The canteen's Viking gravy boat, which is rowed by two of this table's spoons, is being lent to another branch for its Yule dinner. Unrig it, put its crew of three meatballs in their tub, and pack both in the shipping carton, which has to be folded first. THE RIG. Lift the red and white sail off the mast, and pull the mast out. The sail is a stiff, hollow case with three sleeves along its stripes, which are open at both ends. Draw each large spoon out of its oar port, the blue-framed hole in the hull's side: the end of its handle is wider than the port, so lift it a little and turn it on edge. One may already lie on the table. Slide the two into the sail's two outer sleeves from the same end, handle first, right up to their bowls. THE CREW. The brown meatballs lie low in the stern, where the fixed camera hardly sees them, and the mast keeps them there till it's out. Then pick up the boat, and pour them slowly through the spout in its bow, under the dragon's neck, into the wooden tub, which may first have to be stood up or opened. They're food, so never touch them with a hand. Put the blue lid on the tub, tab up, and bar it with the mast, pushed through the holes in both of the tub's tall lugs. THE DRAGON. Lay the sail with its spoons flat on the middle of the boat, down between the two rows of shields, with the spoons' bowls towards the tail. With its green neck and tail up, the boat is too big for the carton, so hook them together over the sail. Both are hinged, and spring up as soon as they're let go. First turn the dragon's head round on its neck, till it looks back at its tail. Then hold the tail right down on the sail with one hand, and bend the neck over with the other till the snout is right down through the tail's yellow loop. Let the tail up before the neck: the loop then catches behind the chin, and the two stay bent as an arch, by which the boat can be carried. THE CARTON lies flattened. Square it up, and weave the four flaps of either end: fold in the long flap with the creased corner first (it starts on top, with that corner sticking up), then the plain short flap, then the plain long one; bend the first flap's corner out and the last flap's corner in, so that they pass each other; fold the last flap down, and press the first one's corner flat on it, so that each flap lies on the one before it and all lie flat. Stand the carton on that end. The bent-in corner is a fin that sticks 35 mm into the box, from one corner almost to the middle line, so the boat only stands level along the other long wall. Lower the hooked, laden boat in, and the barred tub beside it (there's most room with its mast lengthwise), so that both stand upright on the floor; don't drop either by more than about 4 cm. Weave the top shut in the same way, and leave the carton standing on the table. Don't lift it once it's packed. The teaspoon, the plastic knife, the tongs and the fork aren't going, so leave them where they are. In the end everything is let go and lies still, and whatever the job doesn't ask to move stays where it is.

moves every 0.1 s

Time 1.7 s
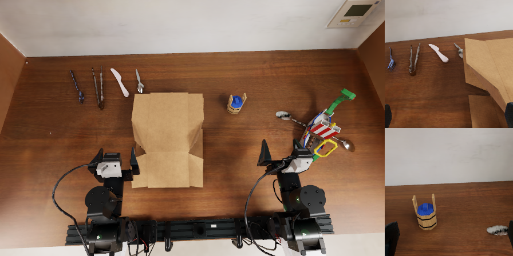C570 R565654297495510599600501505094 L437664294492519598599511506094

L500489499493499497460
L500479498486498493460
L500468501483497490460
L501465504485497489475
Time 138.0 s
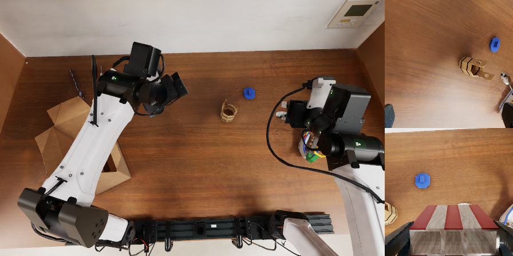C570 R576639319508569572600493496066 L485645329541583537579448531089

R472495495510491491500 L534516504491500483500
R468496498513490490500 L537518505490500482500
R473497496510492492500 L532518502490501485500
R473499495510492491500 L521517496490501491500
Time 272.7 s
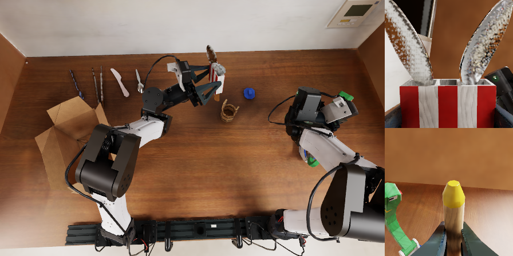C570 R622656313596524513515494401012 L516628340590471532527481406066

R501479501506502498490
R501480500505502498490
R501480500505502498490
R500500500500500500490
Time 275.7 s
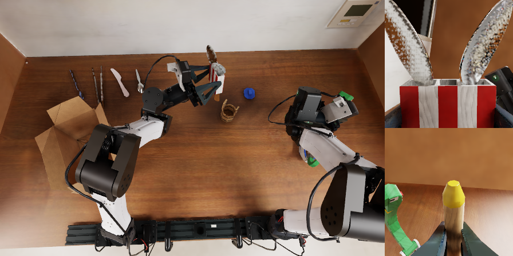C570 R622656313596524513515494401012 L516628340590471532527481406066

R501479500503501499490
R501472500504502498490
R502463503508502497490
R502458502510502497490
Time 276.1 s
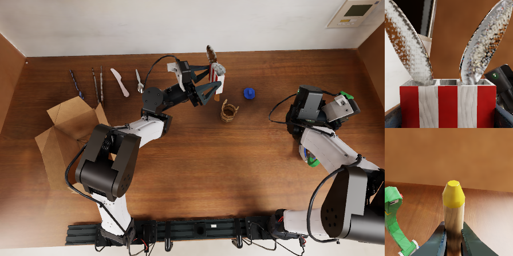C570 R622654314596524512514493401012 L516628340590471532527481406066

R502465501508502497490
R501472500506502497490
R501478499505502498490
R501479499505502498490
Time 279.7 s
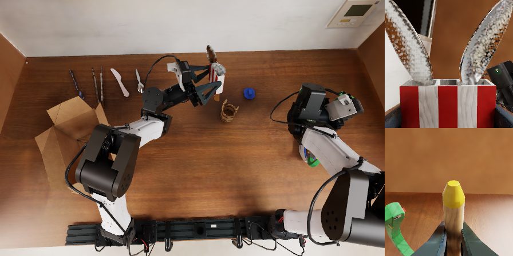C570 R622652313597522511512496401012 L516628340590471532527481406066

R488508508491492510490
R483505516492488515490
R479499525497486517490
R477500527498485519490
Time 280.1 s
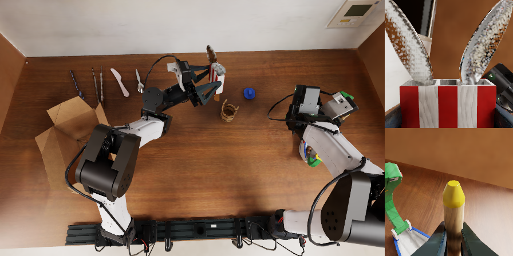C570 R618657313592537513522478405012 L516628340590471532527481406066

R476501527497485519490
R475502526496485520490
R474503526495484520490
R473507526493484520490
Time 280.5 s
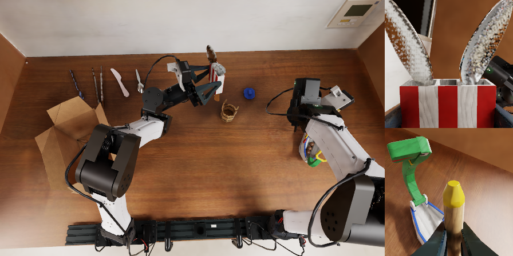C570 R613659317582554518537474411012 L516628340590471532527481406066

R472509526491483520490
R471511525489483520490
R471511525489483520490
R471512524489483520490
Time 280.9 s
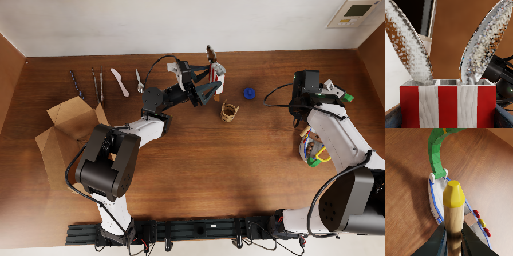C570 R607664321568571518553470421012 L516628340590471532527481406066

R470513524489482520490
R470514523489482521490
R470515522489482521490
R470516522489483521490
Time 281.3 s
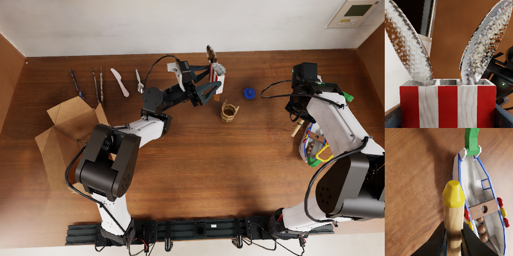C570 R600670325550585515570470435012 L516628340590471532527481406066

R471518521488483521490
R472519520488483521490
R472520520489483521490
R472521520489484521490
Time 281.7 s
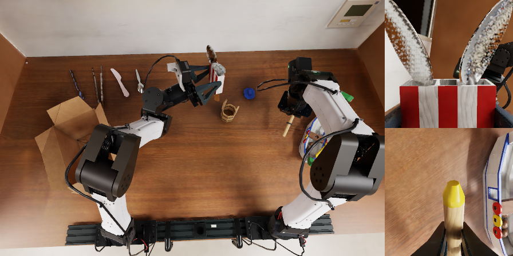C570 R593678329532595506583475450012 L516628340590471532527481406066

R473521519489484521490
R473521518489484521490
R473520518489484521490
R473519519489485522490
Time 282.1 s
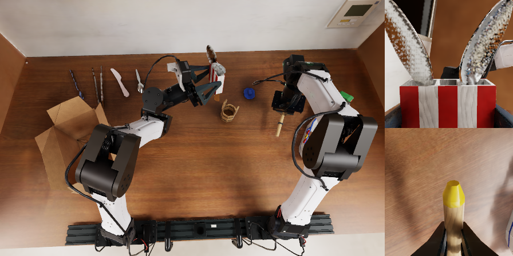C570 R586686333515599492593483466012 L516628340590471532527481406066

R473520519490485522490
R476521517492487520490
R479519514495489517490
R483515512497491514490
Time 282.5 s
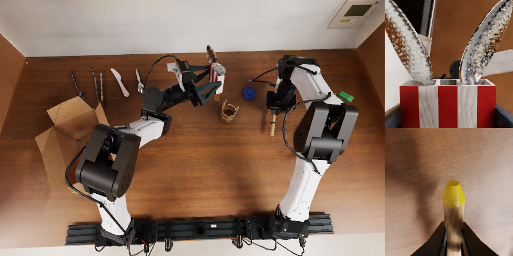C570 R581695336502598480597494478012 L516628340590471532527481406066

R486509510498493512490
R489507509500496509490
R491506508501497507490
R493506507502498506490
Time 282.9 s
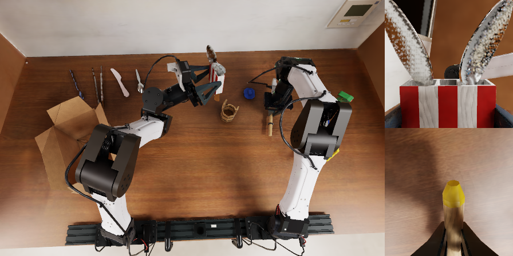C570 R579698336498597477598498482012 L516628340590471532527481406066

R494507507503499505490
R494508507502499505490
R494509503501499505490
R494509501500499505490
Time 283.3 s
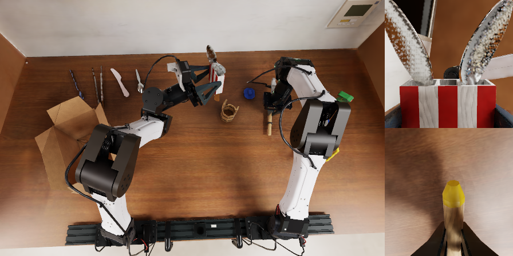C570 R579700338498598479598498483012 L516628340590471532527481406066

R494507501500500505490
R494505500500500505490
R494505500500500505490
R494505500500500505490
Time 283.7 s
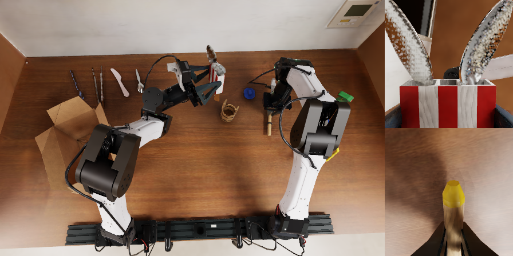C570 R579700338498598479598499483012 L516628340590471532527481406066

R494504501500500505490
R494504501500500505490
R494504501500500504490
R494504501500500504490
R494504501500500504490
R494504501500499504490
R494504501500499504490
R495503501500499504490
R495502501500500504490
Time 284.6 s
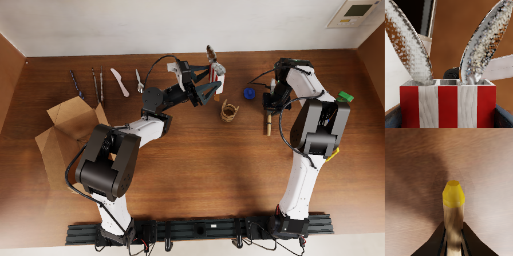C570 R579701338497598479598499483012 L516628340590471532527481406066

R495502501500500504490
R496502501500500503490
R496502501500500503490
R496501501500500503490
R496501501500499503490
R496501502501499503490
R496501502501500503490
R496501501500500503490
R496501501500500503490
R496501501500500503490
R496501502501499503540 L488500491499499505500
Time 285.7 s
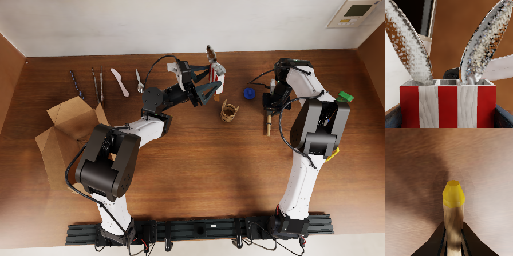C570 R579701338496598479598500483019 L516629340590472533528480406066

R496500502501499503540 L476499482498499510500
R497500501500500503540 L475494479502499510500
R497500501500500502540 L472481473508500510500
R498499502501500502536 L472486469506501513500
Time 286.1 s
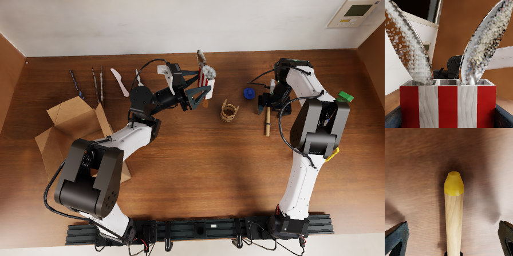C570 R578701338496598479598501483085 L507631336592485537533475409066

R498499503501500502516 L476492473505501512500
R498484502 L476489472508502512500
R498469502 L475491470507502513500
R498465505502500502500 L477493472507502512500
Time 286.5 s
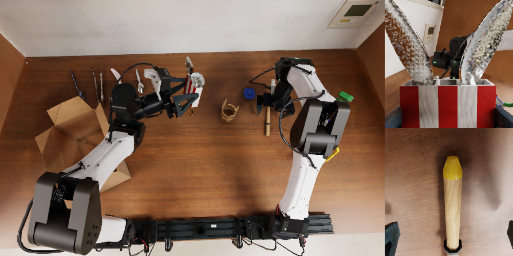C570 R578698336495597475598500483094 L498630330592499540538475411066

R503459505507502501500 L477489472510503512500
R507454500510503500500 L477492472508503512500
R511447495511504499500 L477492473508503512500
R517446488515507498500 L475489471510504513500
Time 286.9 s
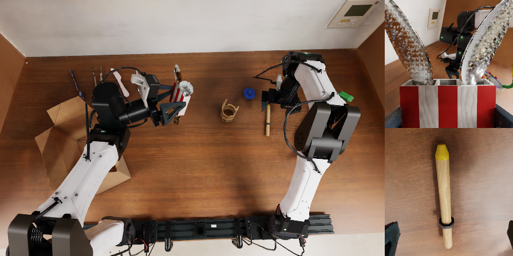C570 R581689335495598481598501480094 L489632322590512541543475413066

R522454481516510497500 L473487470510505514500
R521465481514510497500 L478481477514505512500
R522469478514511496500 L478474477518506513500
R523471477515511495500 L475477475514506514500
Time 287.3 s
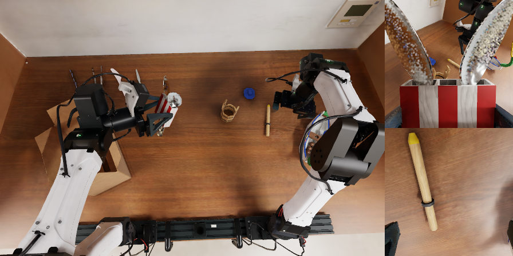C570 R587681328497600495596502471094 L479633314587528540546475415066

R520473479513510496500 L479478479515506512500
R525471479514510495500 L479477482518507512500
R528474478514510495500 L478480479515507512500
R527476476513510495500 L478481482515506511500
